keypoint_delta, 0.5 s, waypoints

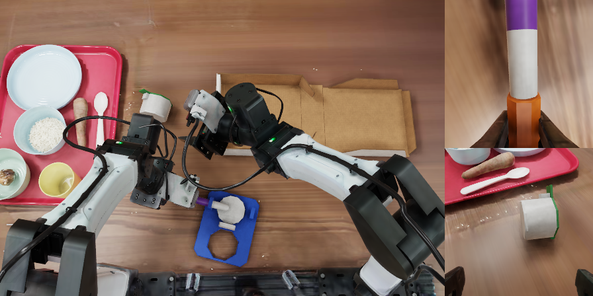R -70 785 294, -78 54 32, 39 0 92, 79. L -133 865 159, 20 98 -5, -28 0 -96, 19. Camera 905, -1 96 29, 100 1 0

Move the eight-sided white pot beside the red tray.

R500500500498500496502500504 L526501491507500517495500482
